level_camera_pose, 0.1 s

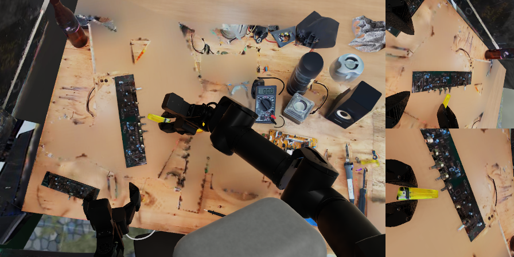R -99 1208 346, -61 76 20, 32 0 95, 21. L -225 1091 124, -13 61 78, 98 0 17, 92. Camera 1220, 0 97 25, 100 0 0
R475802336439576520532500595021 L444773281487561578598500517092

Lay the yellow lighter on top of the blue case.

R475802337439576520532500595011
